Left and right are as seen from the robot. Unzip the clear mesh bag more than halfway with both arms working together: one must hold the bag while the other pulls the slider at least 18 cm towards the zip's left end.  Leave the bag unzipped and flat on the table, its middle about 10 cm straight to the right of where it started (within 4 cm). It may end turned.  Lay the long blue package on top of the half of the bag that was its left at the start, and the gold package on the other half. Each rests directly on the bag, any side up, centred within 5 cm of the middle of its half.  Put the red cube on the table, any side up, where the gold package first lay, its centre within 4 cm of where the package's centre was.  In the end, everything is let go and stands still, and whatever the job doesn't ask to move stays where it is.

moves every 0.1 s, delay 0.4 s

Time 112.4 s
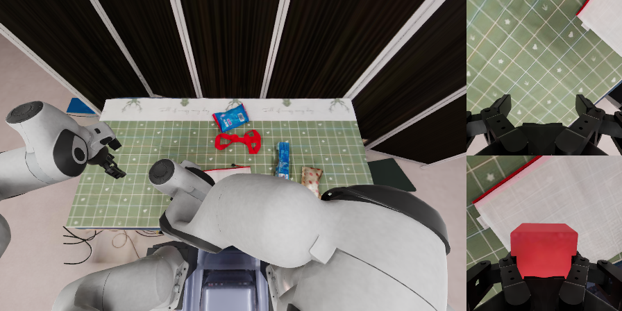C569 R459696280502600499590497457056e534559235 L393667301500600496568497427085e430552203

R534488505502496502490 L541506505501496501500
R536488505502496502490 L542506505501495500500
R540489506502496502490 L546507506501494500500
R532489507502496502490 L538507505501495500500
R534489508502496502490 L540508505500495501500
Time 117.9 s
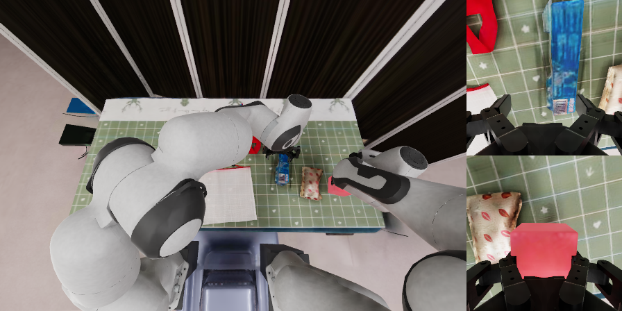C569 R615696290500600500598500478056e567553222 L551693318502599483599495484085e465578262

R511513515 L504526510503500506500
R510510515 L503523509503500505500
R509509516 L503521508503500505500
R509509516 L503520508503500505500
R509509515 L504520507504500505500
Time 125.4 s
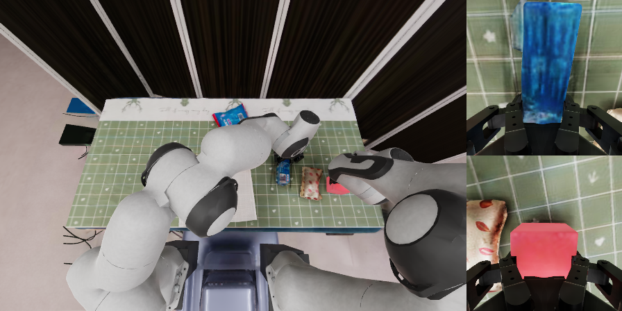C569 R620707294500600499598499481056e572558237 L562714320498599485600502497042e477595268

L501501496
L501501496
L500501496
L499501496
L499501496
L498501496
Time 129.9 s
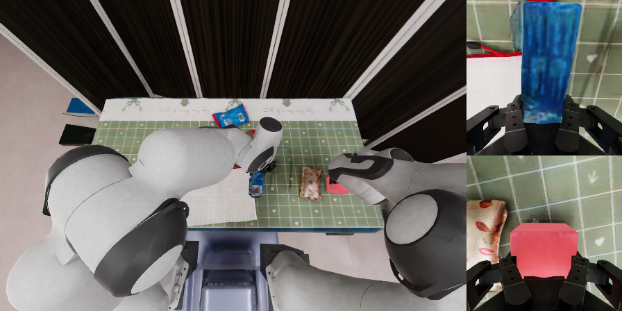C569 R620707294501600499598499481056e572558237 L526704304499598481600501502042e458568253

L467485494503500498490
L465484494503499499490
L462485492503499499490
L469486496504499499490
L468486495504500499490
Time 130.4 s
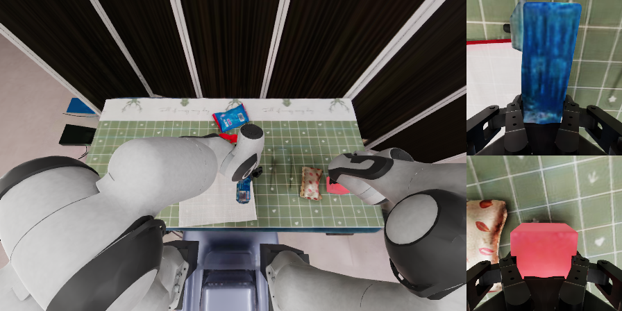C569 R620707294501600499598499481056e572558237 L512703298499598482600501504042e453562246

L466486494504500498490
L462486493504500498490
L469486496504500499490
L466486496504499499490
L466485495504499499490
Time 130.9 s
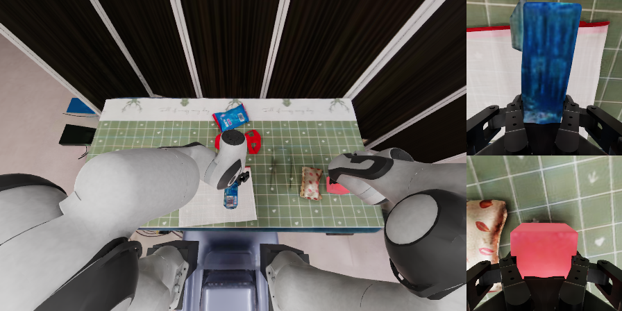C569 R620707294501600499598499481056e572558237 L498703292500598481600501506042e448558240

L462486494504500499490
L469487497504500499490
L467487497505500499490
L466487496505500499490
L462487495504500499490
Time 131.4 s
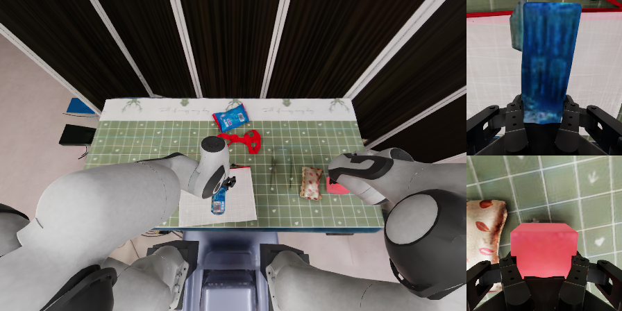C569 R620707294501600499598499481056e572558237 L484703287500598481600501507042e443554232

L469487498504500499490
L468491498504499499490
L468495498505499499490
L474497500504500500490
L481505503504500500490
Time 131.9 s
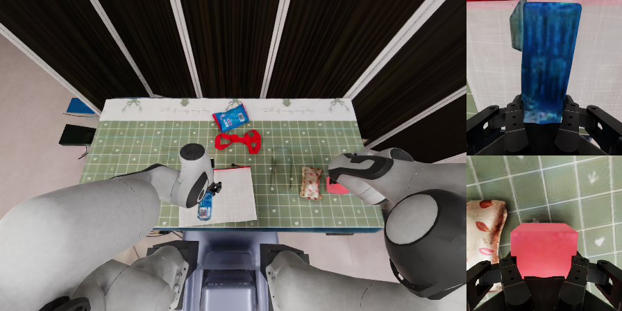C569 R620707294501600499598499481056e572558237 L470703281501598481600501508042e439552224

L489510508504501500490
L495510511504501500490
L499513513
L501514514
L503514515
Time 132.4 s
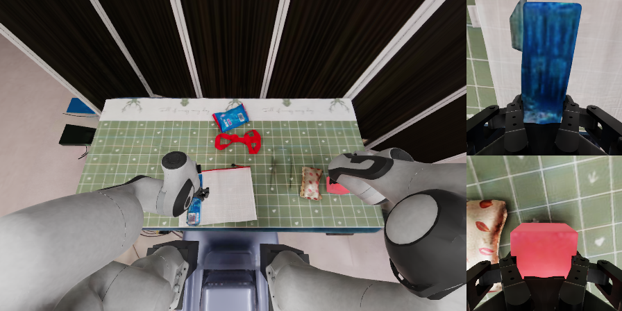C569 R620707294501600499598499481056e572558237 L459705276501598482599501510042e436552220

L503514515
L504512516
L504509517
L505508517
L505508518
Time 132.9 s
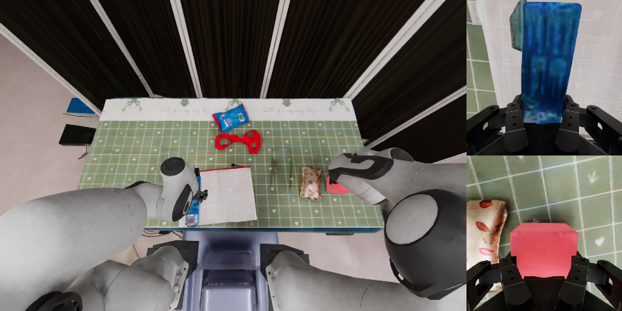C569 R620707294501600499598499481056e572558237 L458709275501599484599501510042e437552224

L506507519
L506506519
L506504518
L506504518
L506503517
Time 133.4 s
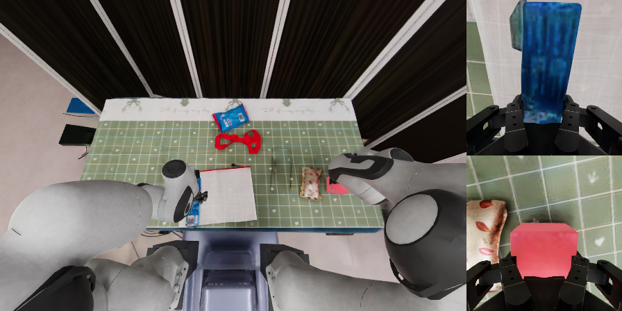C569 R620707294501600499598499481056e572558237 L457713274501599484599501510042e438553229

L506503517
L506503517
L506503517
L506503517
L505503516
L504503512
L503503508
L503503505
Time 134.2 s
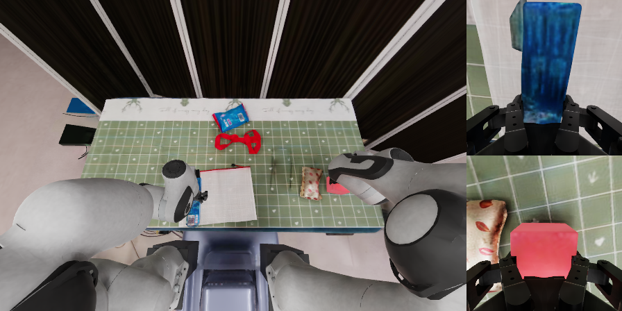C569 R620707294501600500598499481056e572558237 L457713276501599485599501510042e439554230

L502503503
L502503503
L502502502
L502502502
L502502502
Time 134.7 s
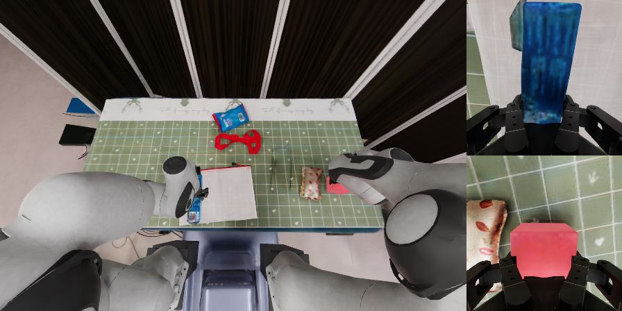C569 R620707294501600500598499481056e571558237 L458714278502599485599500510042e439554232

L502502502
L502502502
L502502502
L502502502
L502502502
L502502502
R490500502 L502505502
R481501503 L502507502
R468501504500497500490 L502507502
R459500504501496500490 L502507502
R452499502501495500490 L502507501
R447498499500495500490 L502507501
R444499497500496501490 L502507501
R443499496500496501490 L502507501
R444499495500496500490 L502507501
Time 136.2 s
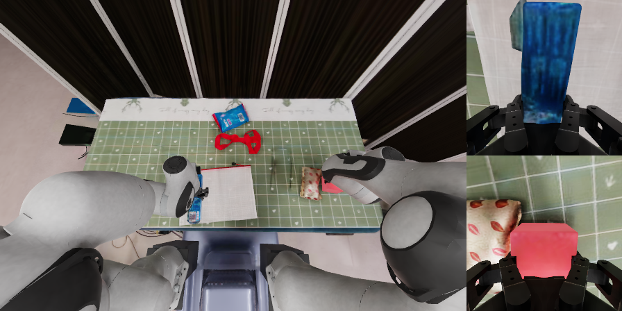C569 R613708296501600500599499486056e570558237 L458714279502599485599500510042e439554233

R445499494500497500490 L502507501
R446499493500497500490 L502507501
R446499492500497500490 L502507501
R447499492500497500490 L502507501
R447499492500498500490 L502507501
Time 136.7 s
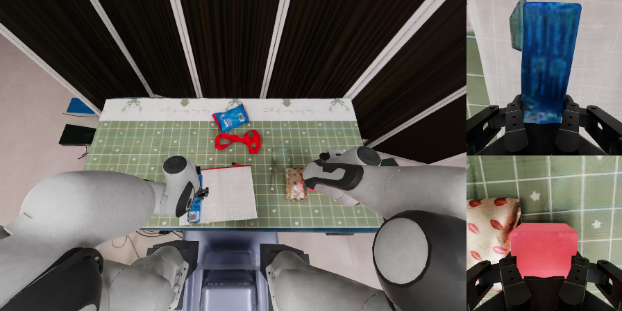C569 R595708296500600500600500494056e565556233 L458714279502599485599500510042e439554233

R447499492500498500490 L502507501
R447499492500498500490 L502507501
R447499492 L502507501
R448499491500499500490 L501507501
R448499491500499500490 L501507501
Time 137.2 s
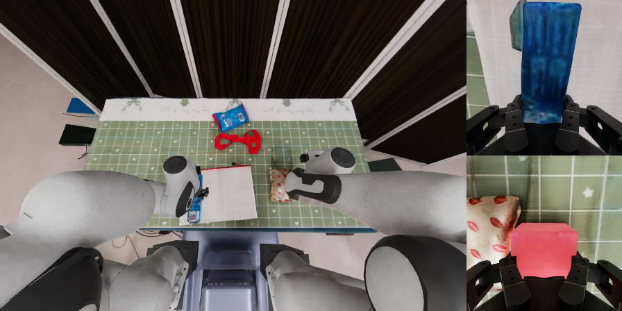C569 R576708295500600500600500501056e561554230 L458714279502599485599500510042e439554233

R449499491 L501507501
R449499491500500500490 L501507501
R449498492500500500490 L501507501
R449497492 L501506501
R449496492500501500490 L501506501
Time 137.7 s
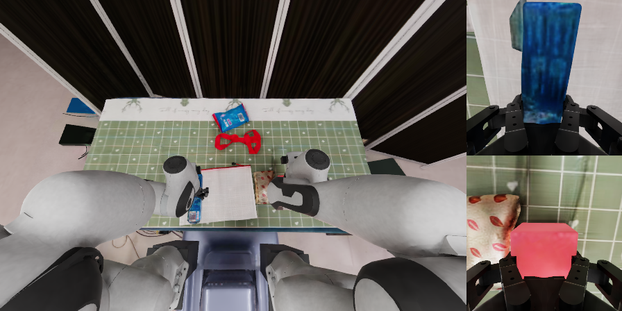C569 R557708294500600500600500505056e556554228 L458714279502599485599500510042e439554233

R463496494 L501506501
R467496495 L501506501
R471497497 L501506500
R471497498 L501506500
R476497499 L501506500
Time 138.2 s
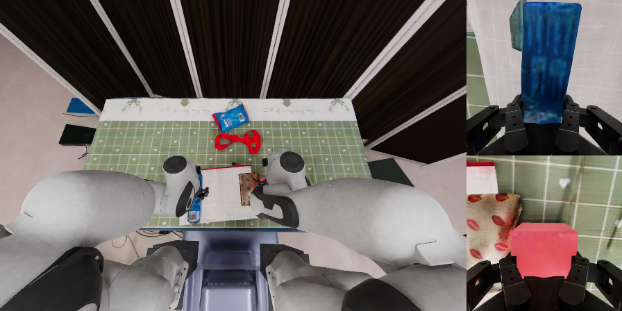C569 R539708291500600500600500509056e552554227 L458714279502599485599500510042e439554233

R478497501 L501506500
R479497502 L501506500
R480498502 L501506500
R481498502 L501506500
R483499501 L501506500
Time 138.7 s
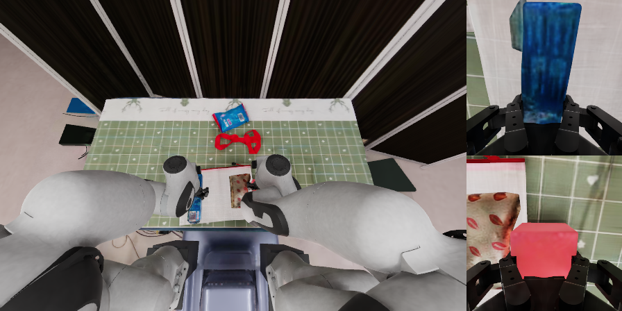C569 R530708290500600500600500509056e550554226 L458714279502599485599500510042e439554233

R484499501 L501506500
R484500502 L501506500
R484500502 L501506500
R487500502 L501506500
R490501502 L501506500
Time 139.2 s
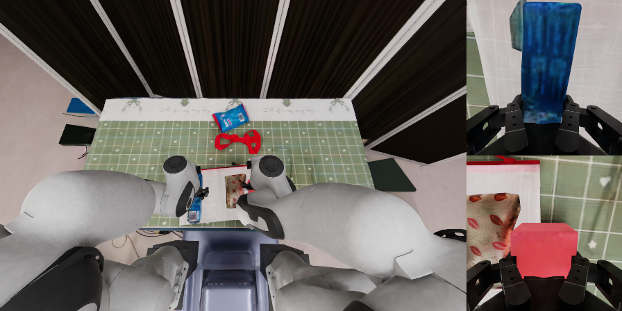C569 R525707289500600501600500509056e549554226 L458714279502599485599500510042e439554233

R493501502498502499490 L501506500
R494502502498502499490 L501506500
R494502502498502499490 L501506500
R494502502498502499490 L501506500
R494502502498502499490 L501506500
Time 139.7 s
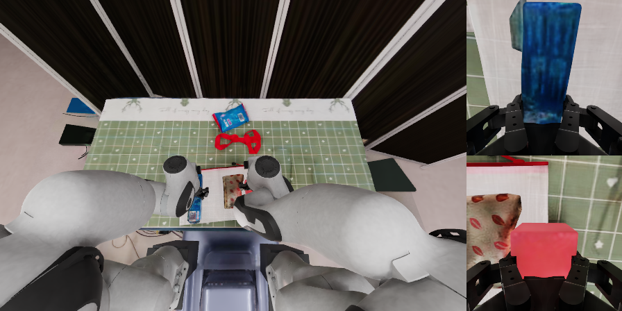C569 R522707289499600502600500509056e548554226 L458714279502599485599500510042e439554233

R494502502498503499490 L501506500
R494502502498503499490 L501506500
R494502502498502499490 L501506500
R494502502498502499490 L501506500
R494502502498502499490 L501506500
R494502502498502499490 L501506500
R507494503498503499490 L501506500500501500540
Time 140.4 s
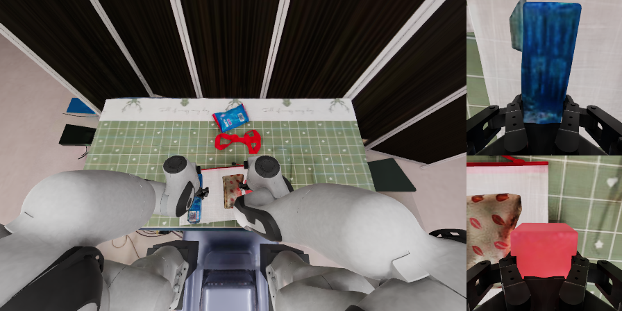C569 R522707289500600502600500509056e548554226 L458714279502599485599500510042e439554233

R519486504498503499490 L501506500500501500540
R521484505499503500490 L501506500500501500540
R534484506500507500490 L501506500499501500538
R542485506500511501490 L502503500499501500526
R550488504500515501490 L502500501500501500515
R540492501500511501490 L502497501
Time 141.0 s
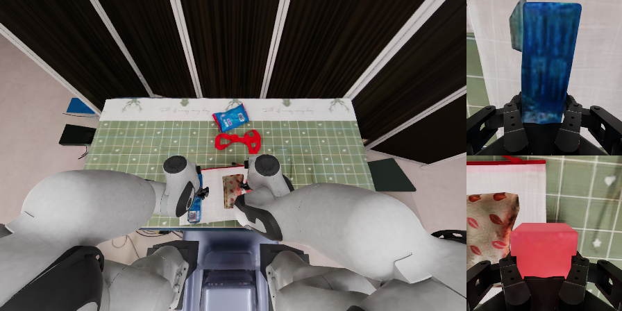C569 R524706289501600500600499508056e549553225 L458714279502599485599500510053e439554234

R540494499500512501490 L502495501
R541495499499513501490 L502495501
R546495499499515501490 L502495501
R537495499500512500490 L502495501
R539495499500512500490 L502483501
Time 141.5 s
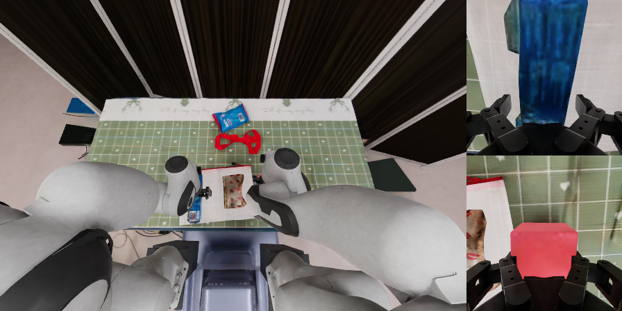C569 R538703293501600500600499495056e552552221 L458717279502599483600500510085e440556237

R540495499500512500490 L502472501
R547494500500514500490 L501460501
R538494500500511500490 L500462499
R540494501500512500490 L500459500
R541494502500513500490 L501459499502501501500
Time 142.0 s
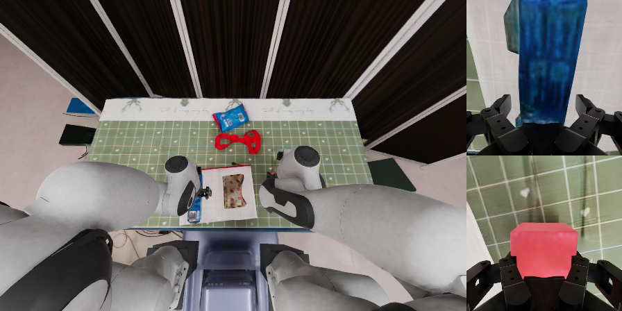C569 R551702294500600500598500479056e555552221 L458716279502599483600500509085e440555236

R547494504500515500490 L501459499
R538494504500512500490 L500466498
R540495505499512500490 L503473501503506501500
R541496506499513500490 L505479504503511500500
R547497507499515500490 L508483505503516500500
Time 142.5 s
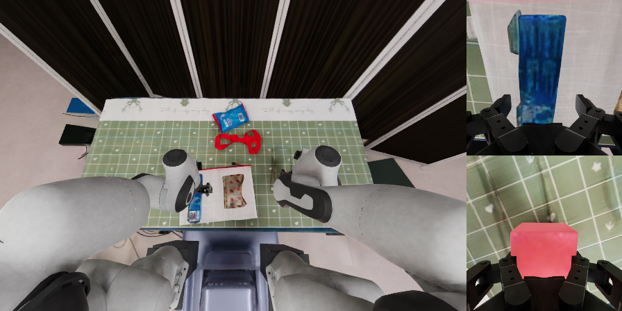C569 R565702294500600500593500464056e558552221 L460707281503599483600499508085e438553227

R538498505499512499490 L506486503502513500500
R539506505498513500490 L511488507502516500460
R540513506498515500490 L515490511503520500460
R533515506497513500490 L515492510502517500460
R526526506498510500490 L519494513502519500460
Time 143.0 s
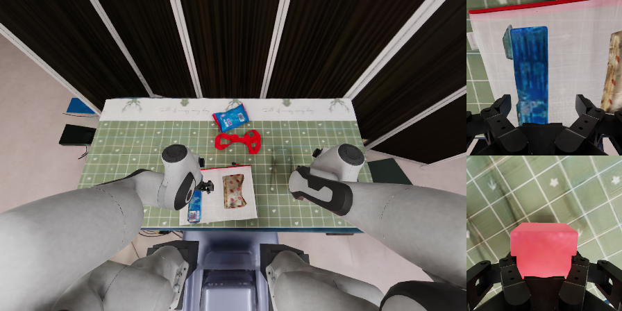C569 R580700296500600502586501449056e561552220 L462701284503599486600497499085e437552220

R517535506498506500490 L521497517503522500466
R510531506499504500490 L525498521503526499477
R507525505 L527498524504528499489
R505515505 L528499525504528499500
R504508506 L529499525504528499500
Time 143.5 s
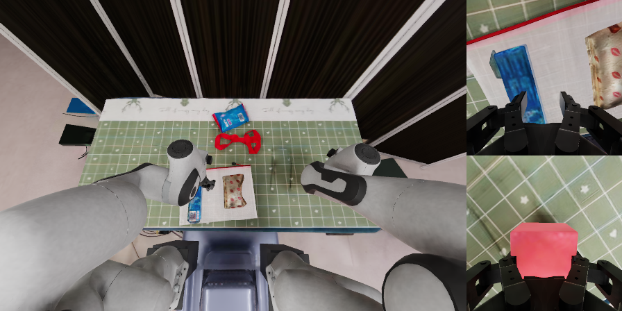C569 R591702296500600501579500439056e563553225 L467699289503599489597495478038e437552221

R503504507 L529499525504528498500
R503503506 L529498526504528498500
R502503505 L528498526505529498500
R502504505 L528497526505529499500
R502504505 L528497526505528499500
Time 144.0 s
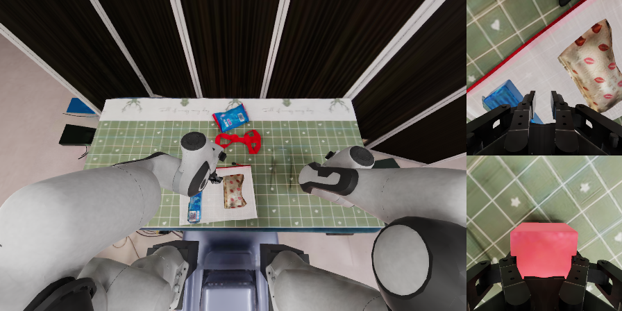C569 R592708296501600499578499437056e565555232 L476699298503600493584493447022e440553229

R502504505 L529497526505528499500
R502504505 L530496526505528498500
R502504505 L530496526505528498500
R502504504 L529496526505528498500
R503504503 L528496526505528498500
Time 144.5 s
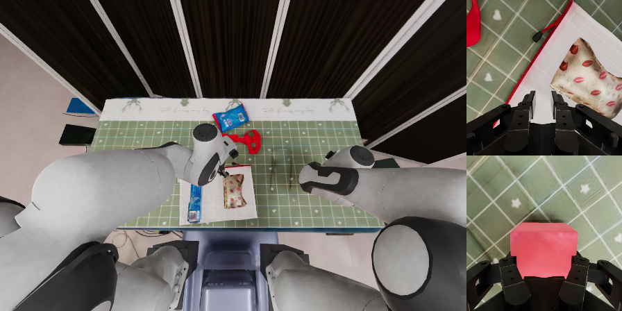C569 R592708296501600499578499437056e565555233 L486699307506600496560493421022e443556237

R502504501 L525500524506528498500
R502502500 L522503522506527499500
R502502500 L514502515504520500500
R502501500 L509505510503512500500
R502501500 L506506507502506501500
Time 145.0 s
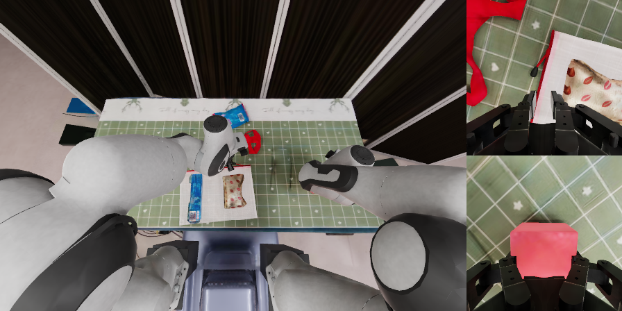C569 R592708297500600500578500437056e565556233 L496699316510599498529496404022e445559244

R502501500 L504506505502504501500
R502501500 L503505504502503501500
R502501500 L503503504502502501500
R502501500 L503502504
L503501505
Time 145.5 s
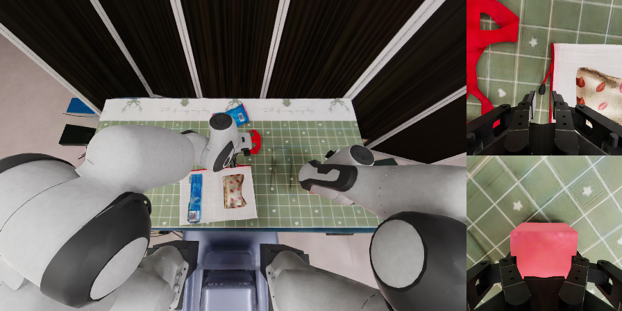C569 R592708297500600500578500437056e565556234 L501704321512599499511498401022e447563251

L503500505502501502500
L502498504
L501496503
L501494503
L500492503
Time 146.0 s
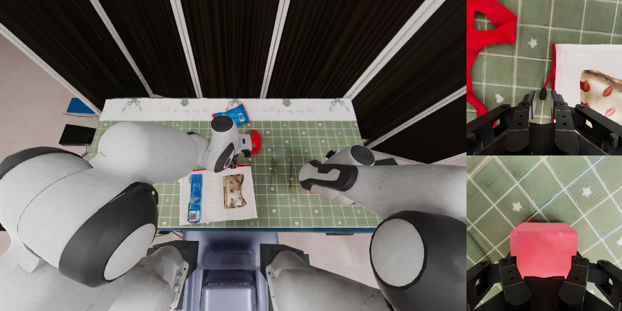C569 R593709297500600500578500437056e565556234 L502708321512599499509498400022e448565254

L500491503
L500491503
L500492502
L500492502
L500492501
L500493500
L500493500
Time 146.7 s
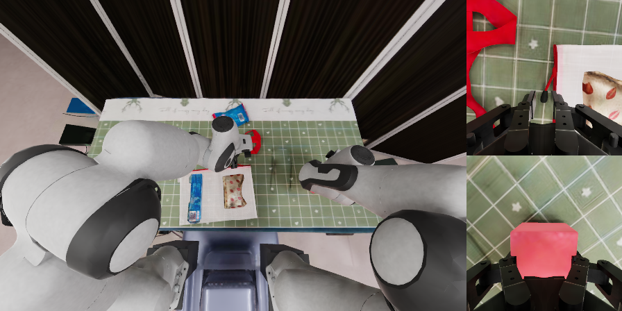C569 R593709297500600500578500437056e565556234 L502709322512599499509498400022e449566256

L500493500
L500493500
L500493500
L500493500
L500493499
L499494498
L498495498
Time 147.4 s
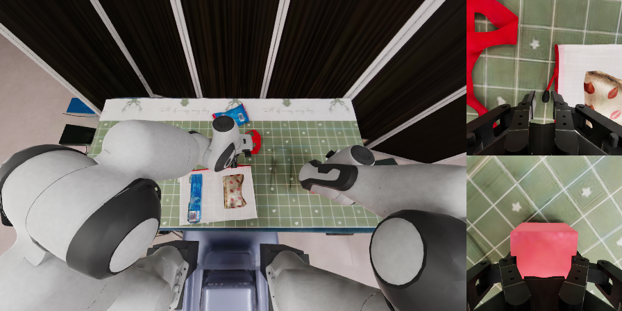C569 R593709297500600500578500437056e565556234 L502709322512599499508498400022e449566256

L497496497
L497497497
L497497497
L497497496
L498497496
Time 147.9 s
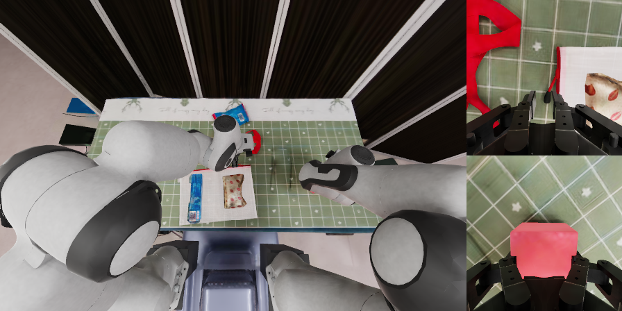C569 R593709297500600500578500437056e565556234 L503708323511599501509500400022e449566255

L498497496
L497497496
L497497497
L497497497
R500500500500500500529 L496501496
R500500500500500500529 L494506496
R500500500500500500529 L493510495
R500500500500500500522 L492514494
R500485500500500500510 L494513495
R500470500 L497511496
R499464500 L499509497
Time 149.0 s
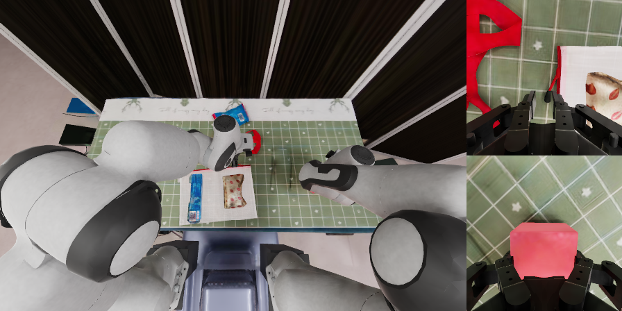C569 R593709297500600500578500437069e565556234 L502708323511599501509500400022e449566255

R495452499499502501500 L499507497
R490445497499504501500 L499506497
R491454496499504501500 L499506497
R479465496498510504500 L499506497
R468477496496516507500 L499506497
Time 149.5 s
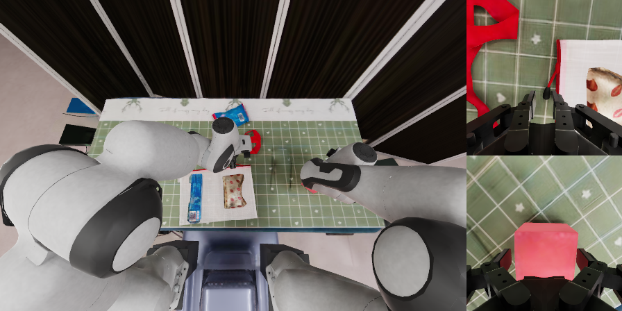C569 R593705298499600499578500438085e564555231 L501710323510599501509500400022e449566256

R455487497493522510460 L499505498
R447491499492524512460 L500504499
R459493500494517509460
R460493501494518509460
R459493501494520510472
